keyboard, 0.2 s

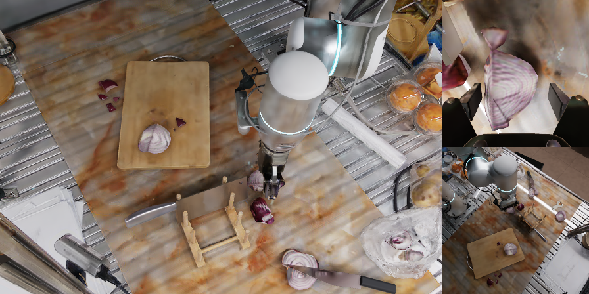R 149 977 416, 0 100 1, -8 -1 100, 76. Camera 999, 4 89 46, 100 -4 0

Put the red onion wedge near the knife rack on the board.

> f5 s1 x1
